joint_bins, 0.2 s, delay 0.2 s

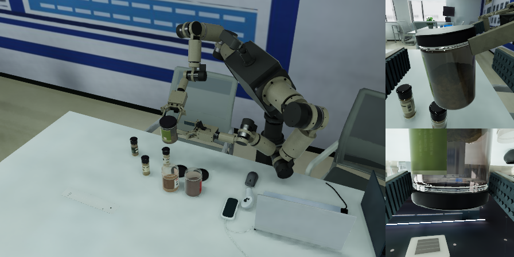R joints 53 105 117 88 150 41 -9, 490 25 253, 55 76 -35, -81 59 0, 70. L joints 36 103 100 109 141 53 36, 455 88 250, 72 -70 0, -70 -72 0, 76. Camera 927 1531 1276, -29 -77 -56, -94 35 0

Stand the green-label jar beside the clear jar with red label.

128 128 128 128 128 128 128 104 128 128 128 128 128 128 128 255
